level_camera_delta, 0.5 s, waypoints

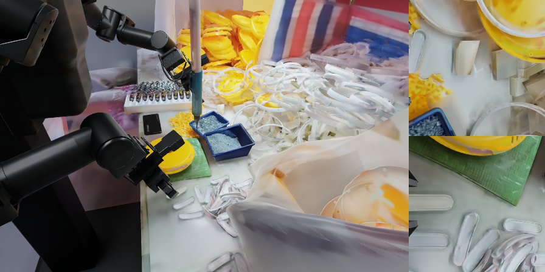R -110 574 504, 35 90 25, 59 0 -81, 36. L -23 520 1010, 50 86 7, 15 -1 -99, 70. Camera 613, 0 59 81, 100 1 0

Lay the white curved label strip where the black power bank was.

R507521506500499500499 L575533524501490501499
